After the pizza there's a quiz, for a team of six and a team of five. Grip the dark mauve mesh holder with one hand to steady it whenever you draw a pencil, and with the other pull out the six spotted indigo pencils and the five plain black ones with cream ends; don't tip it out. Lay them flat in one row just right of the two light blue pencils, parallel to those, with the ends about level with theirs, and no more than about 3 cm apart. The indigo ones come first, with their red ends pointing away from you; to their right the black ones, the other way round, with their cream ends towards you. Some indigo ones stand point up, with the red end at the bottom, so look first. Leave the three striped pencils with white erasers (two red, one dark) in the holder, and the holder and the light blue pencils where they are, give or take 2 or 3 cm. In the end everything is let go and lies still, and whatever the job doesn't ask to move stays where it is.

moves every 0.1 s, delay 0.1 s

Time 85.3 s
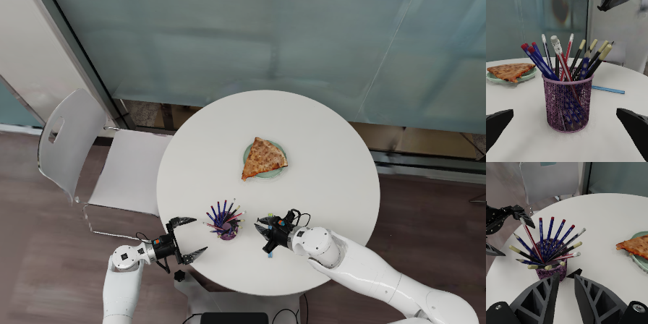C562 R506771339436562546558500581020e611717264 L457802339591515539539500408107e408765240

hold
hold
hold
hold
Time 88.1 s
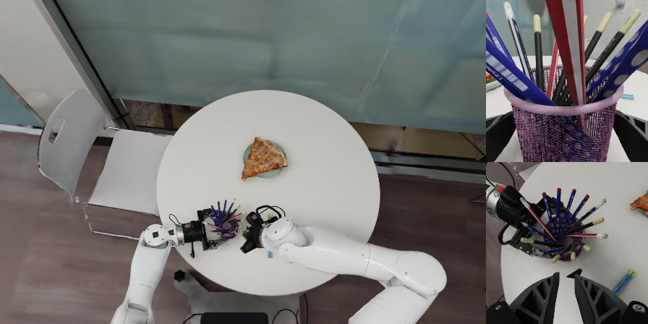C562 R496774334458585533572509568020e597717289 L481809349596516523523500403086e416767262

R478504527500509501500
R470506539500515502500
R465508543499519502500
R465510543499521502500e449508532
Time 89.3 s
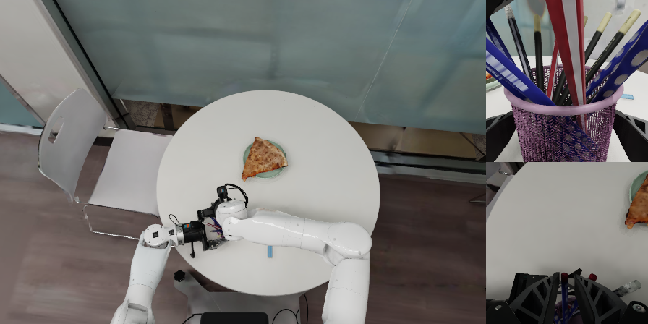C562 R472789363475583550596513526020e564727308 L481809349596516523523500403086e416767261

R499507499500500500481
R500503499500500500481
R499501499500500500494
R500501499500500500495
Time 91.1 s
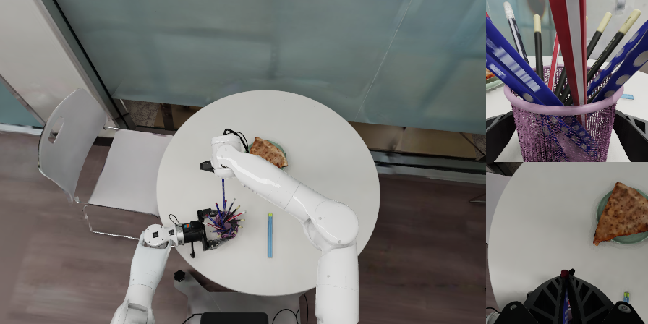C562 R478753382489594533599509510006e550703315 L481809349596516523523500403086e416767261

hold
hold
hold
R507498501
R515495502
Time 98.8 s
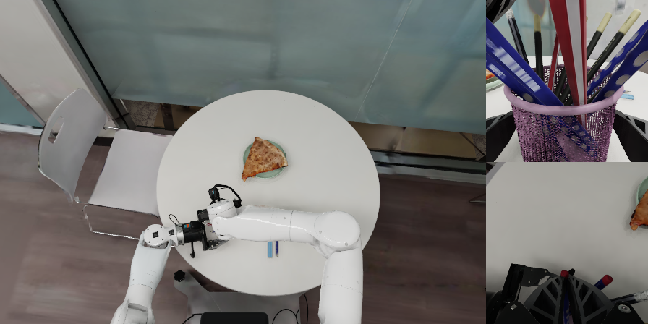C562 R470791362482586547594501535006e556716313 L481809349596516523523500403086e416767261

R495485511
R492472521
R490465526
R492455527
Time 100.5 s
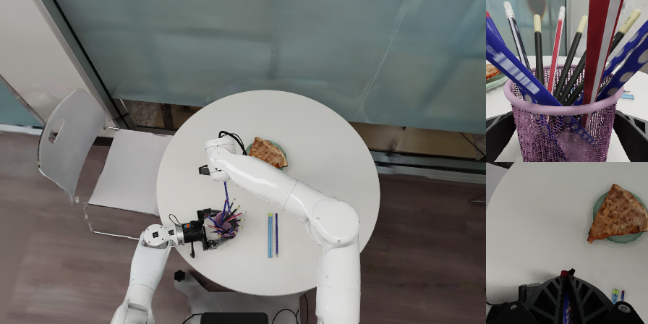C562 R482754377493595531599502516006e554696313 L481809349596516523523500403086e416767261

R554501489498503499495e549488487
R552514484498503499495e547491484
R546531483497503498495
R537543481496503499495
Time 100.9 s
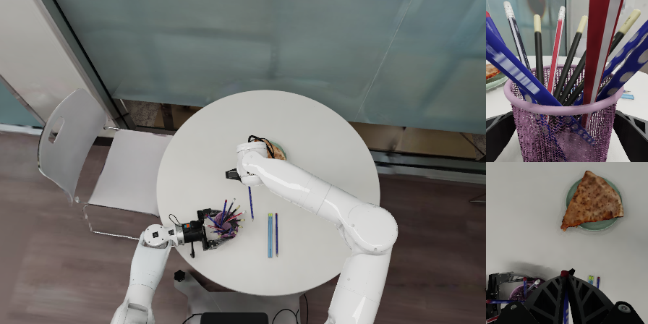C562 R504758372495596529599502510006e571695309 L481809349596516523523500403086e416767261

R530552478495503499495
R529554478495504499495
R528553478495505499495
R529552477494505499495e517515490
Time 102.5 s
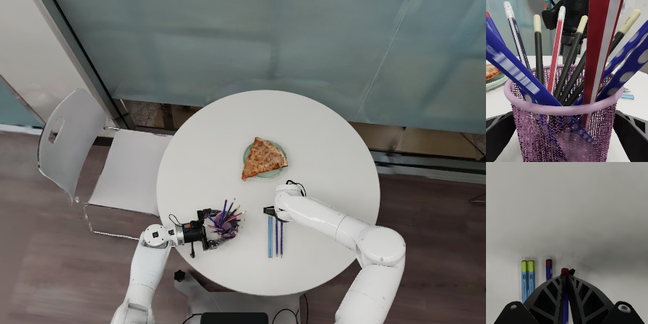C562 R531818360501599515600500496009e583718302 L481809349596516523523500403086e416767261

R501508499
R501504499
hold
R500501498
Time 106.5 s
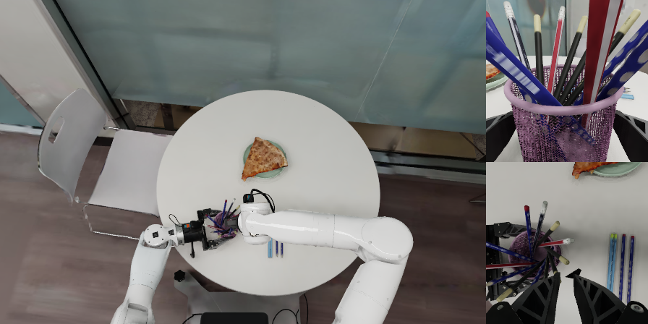C562 R492777347489593536599511503018e575704307 L481809349596516523523500403086e416767261

R468505541514516499500e448497520
R472508534512515499500e451496515
R478508531511513499500
R487515519507508499500
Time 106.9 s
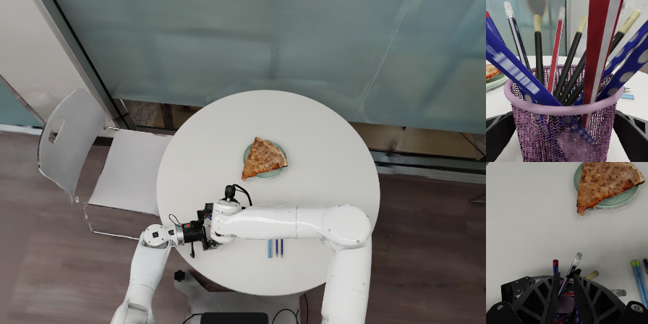C562 R480779362500584554598511483018e557705314 L481809349596516523523500403086e416767261

R493522507503504499500
R498522503e488503501
R498519501e491500501
R500512502
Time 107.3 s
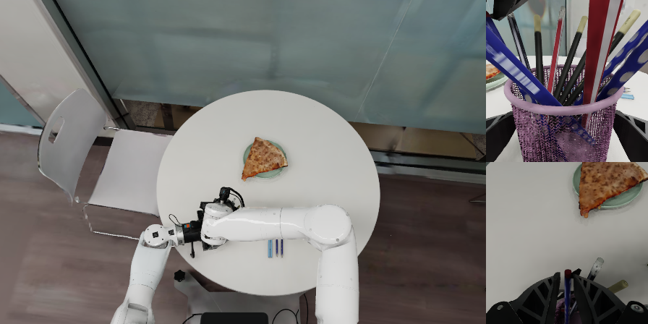C562 R478788364502583556597511480018e550707315 L481809349596516523523500403086e416767261

R499508502
R499504501501500500482
R500501501501500500482
R499500500500500500494
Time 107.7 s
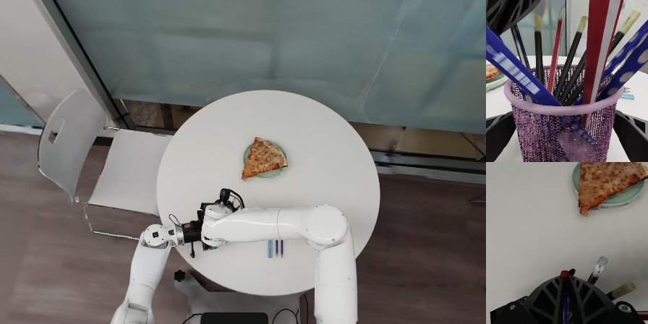C562 R478790364503582556597511479006e549708315 L481809349596516523523500403086e416767261

R499500500500500500495
R499500500500500500495
R499500500500500500495
R502491506
R504481512
R507467521
R509460526
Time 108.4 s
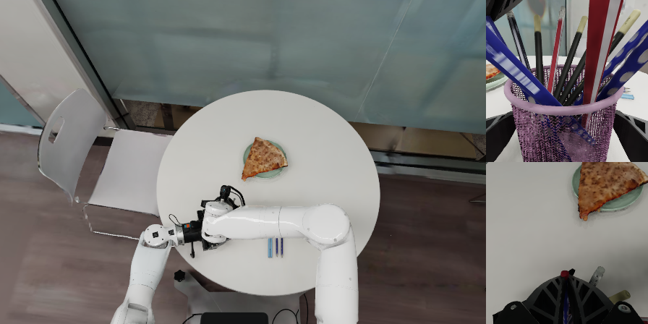C562 R480784367503583556598510480006e551704315 L481809349596516523523500403086e416767261

R511450526
R513443523500500501495e513467496
R510445522491496500495e507470496
R508449523482492498495
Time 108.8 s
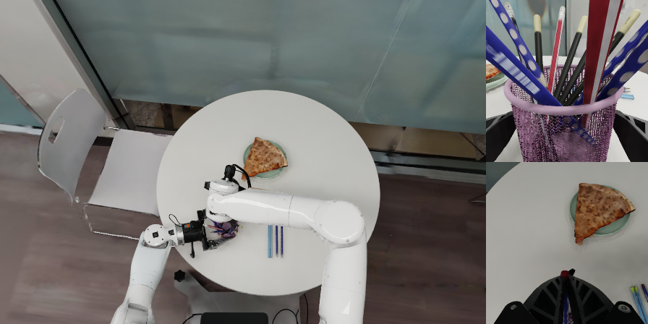C562 R484765375502587549598507483006e554695314 L481809349596516523523500403086e416767261

R506461518485495499495
R503472511491497501495
R500487503495498500495
R500493504e498503501
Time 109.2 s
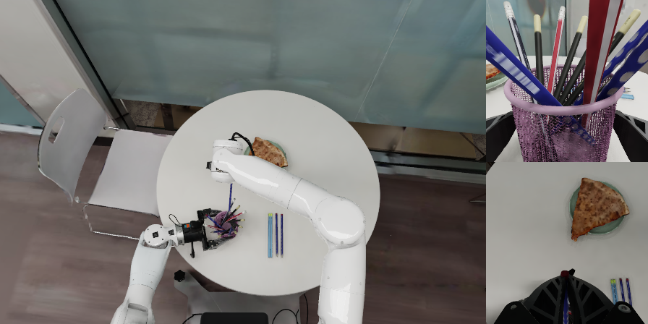C562 R486754380501594534599503488006e551691313 L481809349596516523523500403086e416767261

R498497501e500505501
hold
hold
hold
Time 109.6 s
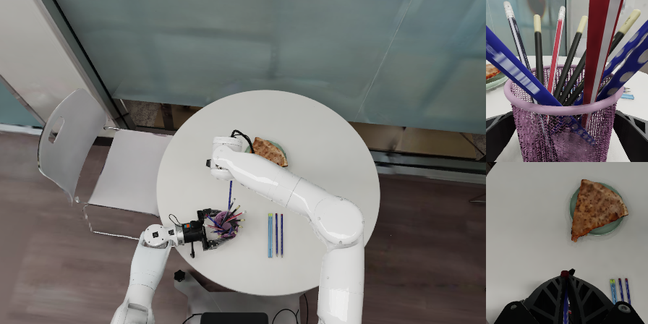C562 R486754380501594534599504489006e553691313 L481809349596516523523500403086e416767261

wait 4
R508499499
R517498498
R535496495
R548493493
R553502488499500500495
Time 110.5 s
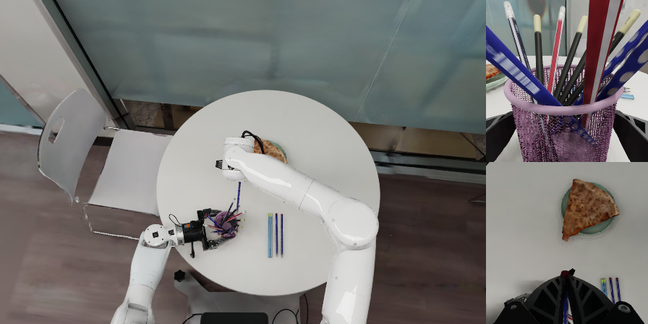C562 R499752378500594533599504488006e563691311 L481809349596516523523500403086e416767261

R551511482498499500495
R538530477497498500495
R526545474496498500495
R521554472494498499495
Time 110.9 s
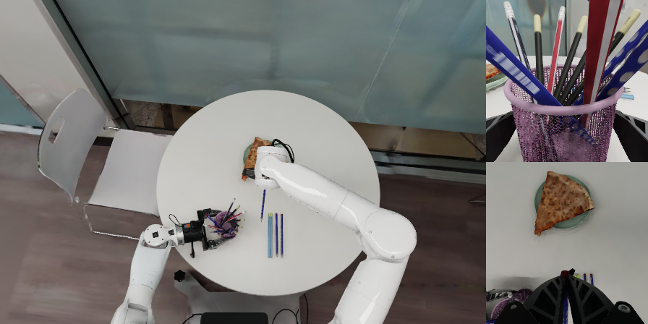C562 R515763370499595530599504490006e580695305 L481809349596516523523500403086e416767261

R522553474494498499495
R523553475494498499495
R525553476493498499495
R526550479493498500495
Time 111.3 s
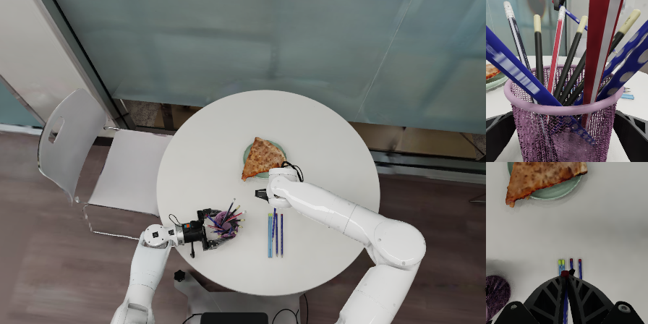C562 R525784361500597523600502493006e587703300 L481809349596516523523500403086e416767261

R527547481493498500495
R522540485494498499495
R518534489495499499495
R510529498
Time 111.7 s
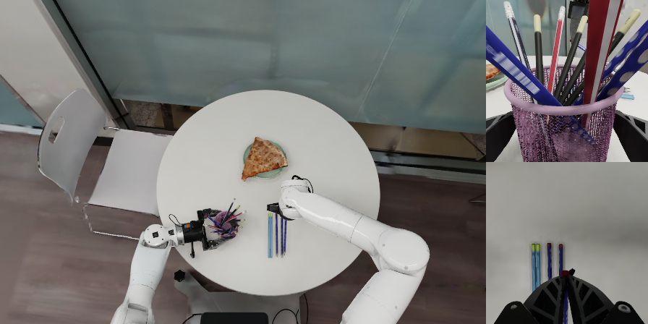C562 R534800356500599515600501497006e590709298 L481809349596516523523500403086e416767261

R506529506
R502531509
R502534508
R501530504
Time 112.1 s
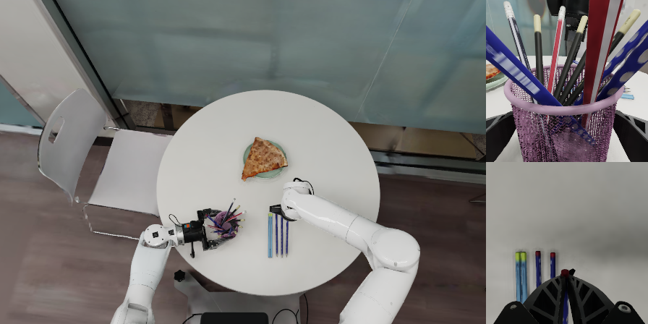C562 R535812360499599515600501496006e587714299 L481809349596516523523500403086e416767261

R501525501
R501517500499500500514
R501513499499500500508
R500507499
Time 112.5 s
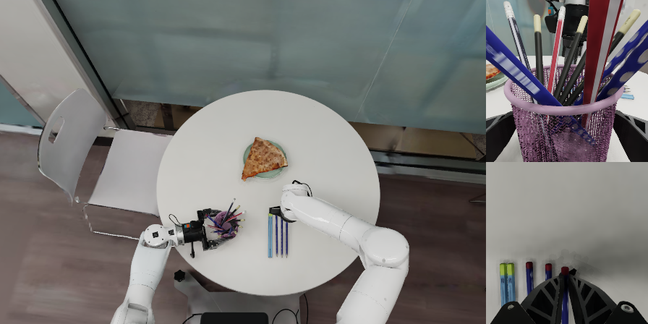C562 R535819361500599514600501496015e585717301 L481809349596516523523500403086e416767261

R500503499
hold
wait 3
R498493496500500499500
R496485494
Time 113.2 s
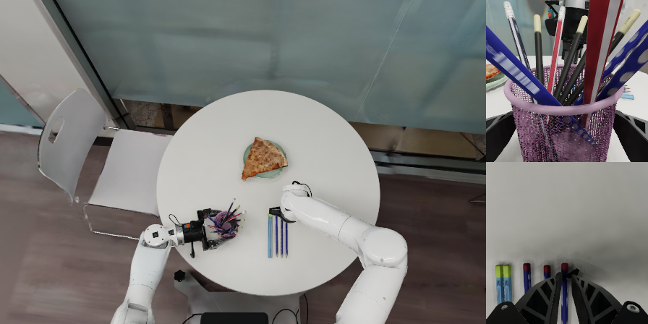C562 R535819359501599513600500496014e585717301 L481809349596516523523500403086e416767261

R483470487501500500505
R473459480502501501505
R463454474502502503500
R463455470503504503500
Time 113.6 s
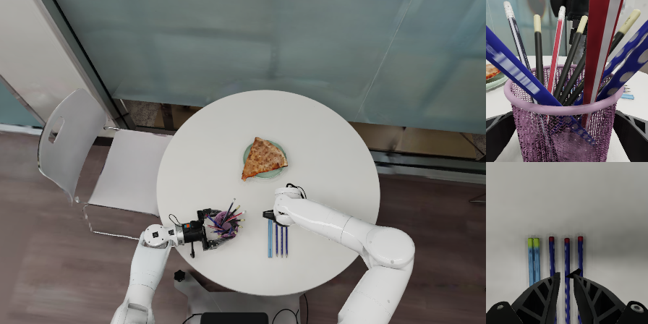C562 R526806351501599514600500493018e586712300 L481809349596516523523500403086e416767261

R462456468504505504500
R463457467504506505500
R462457468504507506500
R461458468505508507500
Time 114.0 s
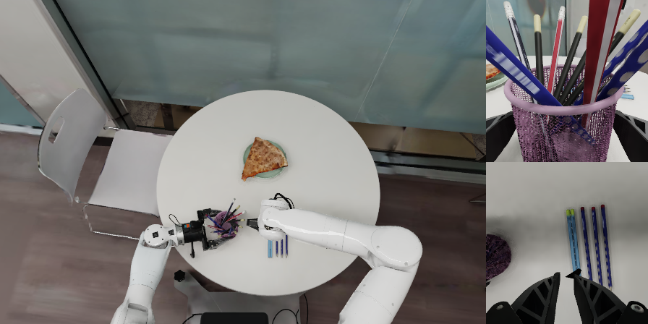C562 R511788338497598520598507482018e586708301 L481809349596516523523500403086e416767261

R455464470506510508500
R449469473507512509500
R444483481507512509500
R442494488507513509500
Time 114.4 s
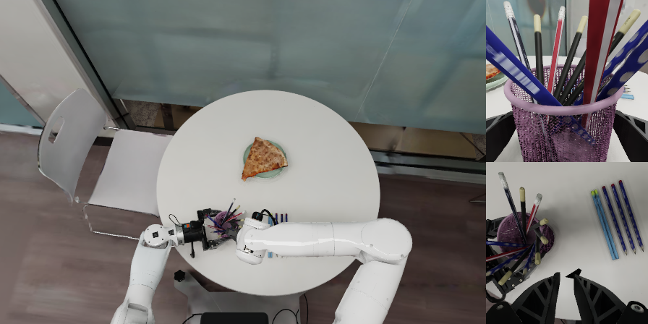C562 R491777328489594531591522465018e577706307 L481809349596516523523500403086e416767261

R458502492504510507500
R474504496503506504500
R489503500502504502500e488496504
R497502499e496494502
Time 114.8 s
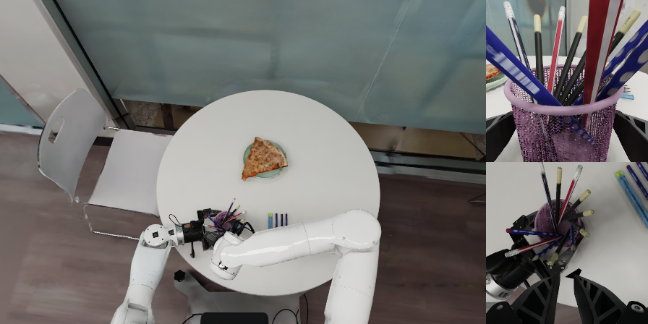C562 R478778325486592537585531457018e565708312 L481809349596516523523500403086e416767261

R501499502
hold
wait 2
R504503503500502500500
R507507507501505499500
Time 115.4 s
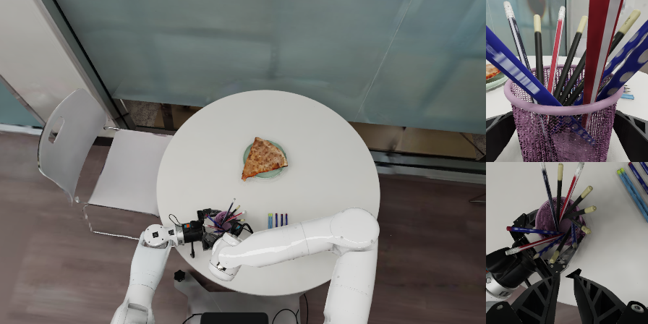C562 R478778326486592538584531456018e564707312 L481809349596516523523500403086e416767261

R510514513503508499500
R511521515504510499500
R508523512502508499500
R503522510500504499500
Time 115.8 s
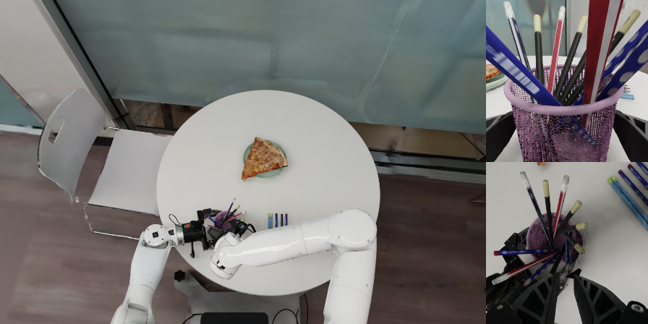C562 R482785332492590543579532447018e563709312 L481809349596516523523500403086e416767261

R500519510
R500517508
R500513505
R501509503
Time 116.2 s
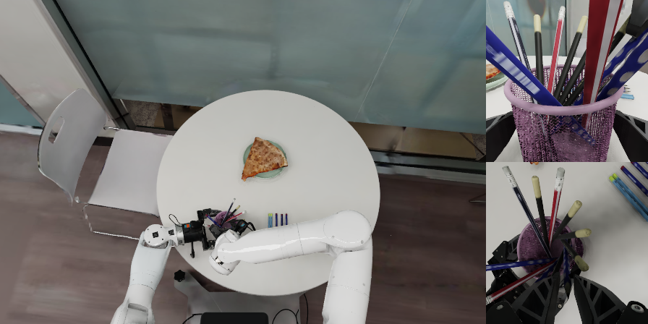C562 R482791336493590543578532446018e562713312 L481809349596516523523500403086e416767261

R500505501500500500482
R500502500500500500482
R500501500500500500494
R500501500500500500495
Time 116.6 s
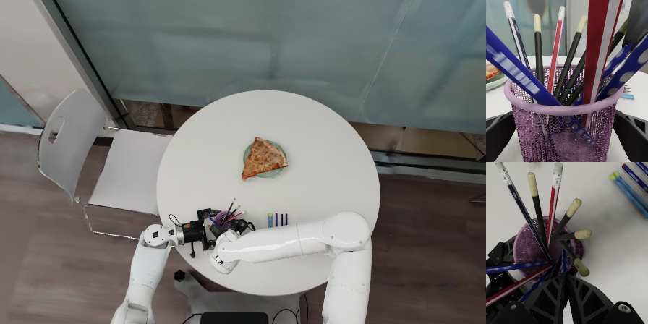C562 R482792336493590543578532446006e562713312 L481809349596516523523500403086e416767261

R500501500500500500495
R500501500500500500495
R500491493
R499481487
R497468479
R496461474
R498450479
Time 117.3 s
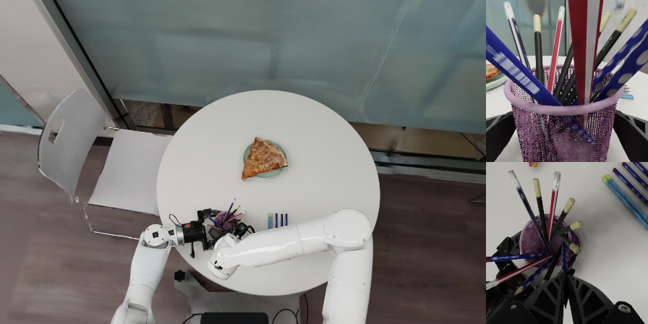C562 R482782329494590543578531445006e562707312 L481809349596516523523500403086e416767261

R500442486
R503437505
R506438520e516464491
R506453523e514473491
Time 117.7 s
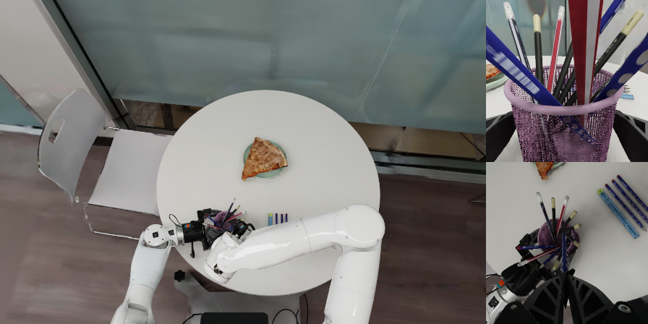C562 R484759328494591541579530446006e564695311 L481809349596516523523500403086e416767261

R504468520
R503486509
R501494503
R500498500
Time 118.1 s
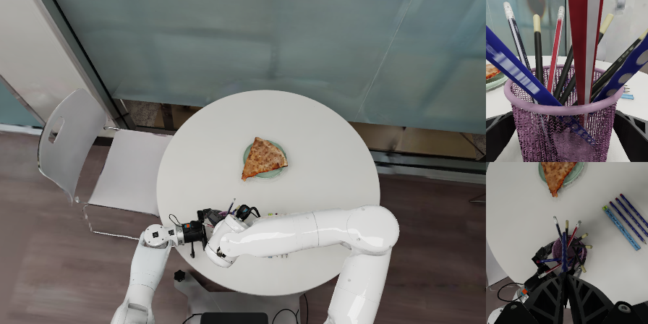C562 R485751333493590543578532446006e568690309 L481809349596516523523500403086e416767261

R500498500
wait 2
R507498505
R513497510
R529499518502498498495
R541502525503496497495
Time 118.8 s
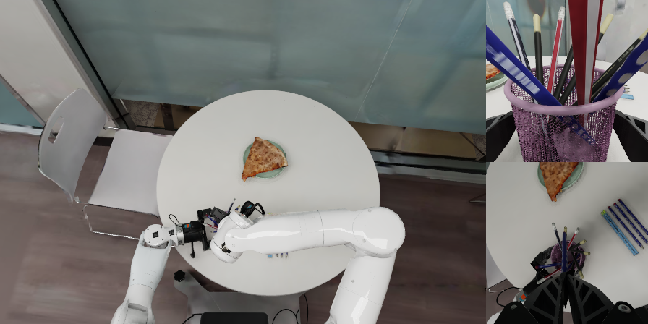C562 R491750337494590544580531448006e574691307 L481809349596516523523500403086e416767261

R546519517505496495495
R545533505506496494495
R537548488506493492495
R530552481507492491495e514503490
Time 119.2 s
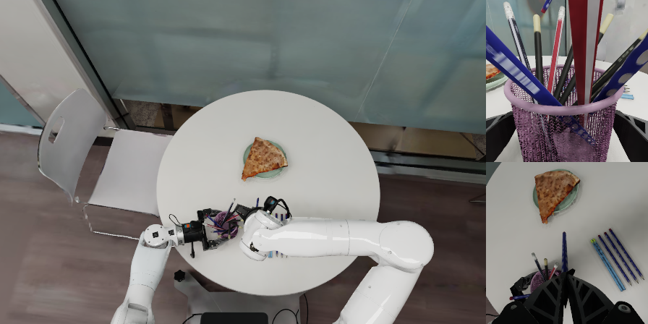C562 R509760343497584554585530457006e586694300 L481809349596516523523500403086e416767261

R526554476506491489495e505499496
R528550480508491489495
R528548482508490489495
R531548482507490488495
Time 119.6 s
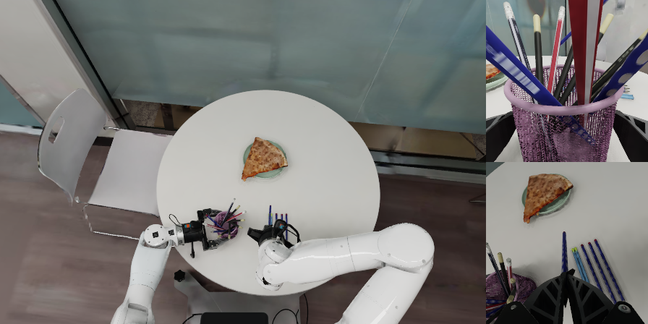C562 R519779336501576565594521473006e588696299 L481809349596516523523500403086e416767261

R534547486508490487495
R537547489509489486495
R537543493509490487495
R535539495508491488495e503527498
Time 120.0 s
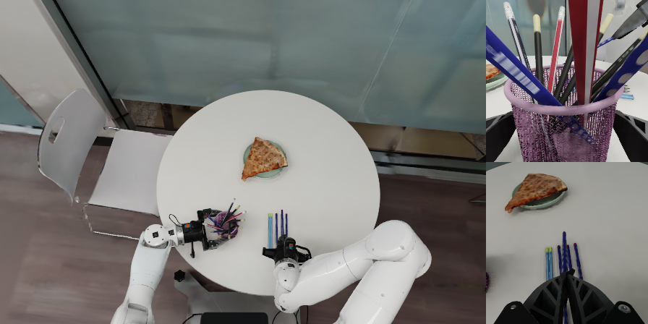C562 R532796334502564577599508491006e587702300 L481809349596516523523500403086e416767261

R525533495504494492495e512531490
R519531493500499496495
R507530492
R502532488e505536489
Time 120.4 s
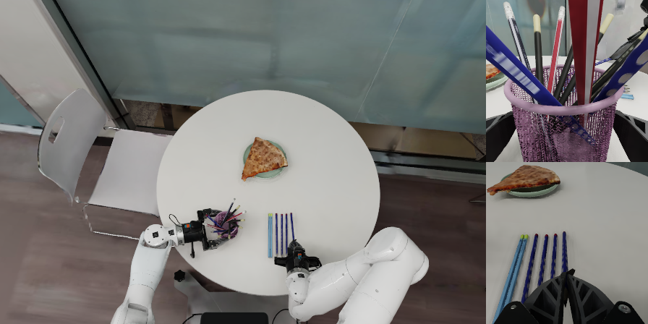C562 R539808333503559580600501496007e589712298 L481809349596516523523500403086e416767261

R501530488e511535483
R502525491
R500517495500501500514
R500513497500500500508e507516488
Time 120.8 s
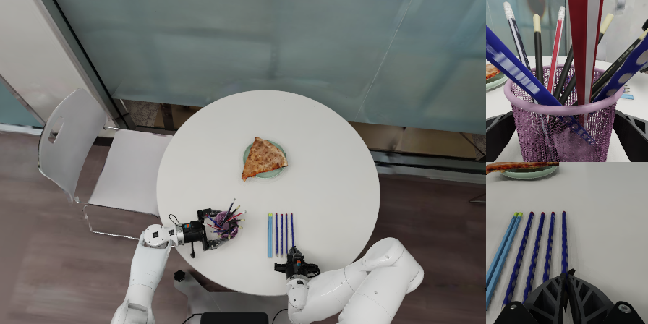C562 R540818330503560580600500496009e590722295 L481809349596516523523500403086e416767261

R499507498e510511487
R502503499
hold
hold
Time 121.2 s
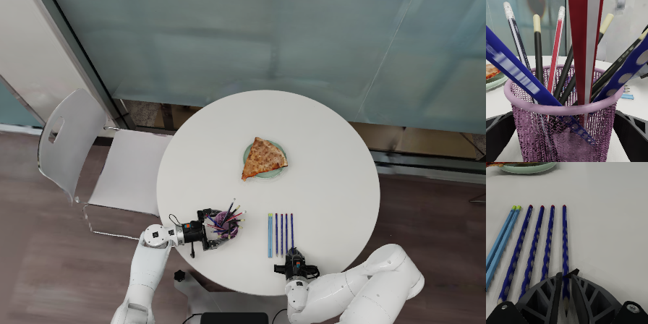C562 R539819330503560580600500496014e592724293 L481809349596516523523500403086e416767261

hold
R497492499499498500500
R494484499498497500500
R476472504494487499505
R459465507490478498505e515461496
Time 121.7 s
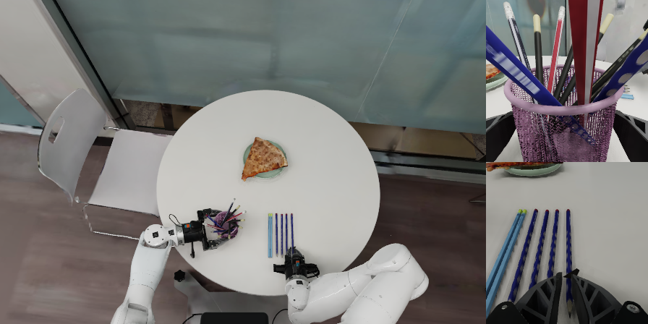C562 R535815329496565576600498506016e594718292 L481809349596516523523500403086e416767261

R452455511490475499500e513456494
R451451510490475499500
R452447510491475499500
R453445510492474499500
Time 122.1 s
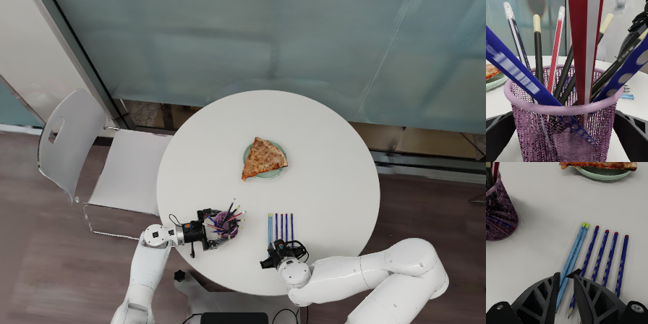C562 R515798330473578556590500544018e596701291 L481809349596516523523500403086e416767261

R456446511493475498500
R457448511493476498500
R468464512495483499500
R478479513498490499500e488491508
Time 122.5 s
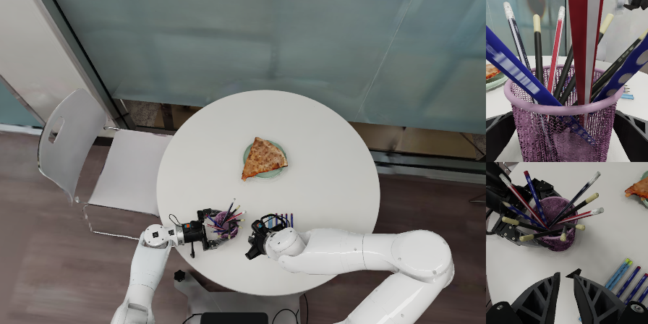C562 R498779333459585534571506570018e593687293 L481809349596516523523500403086e416767261

R490493506499496499500e495499505
R496497502
hold
hold
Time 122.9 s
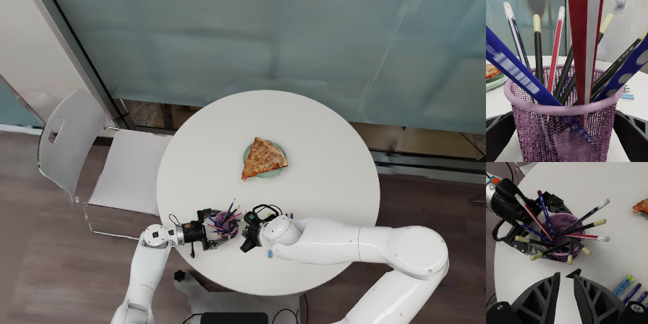C562 R496777335459585532568506573018e588685296 L481809349596516523523500403086e416767261

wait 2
R492503502502498497500
R485505504503497494500
R469504503508494487500
R457503502512492482500
R447501494513489480500
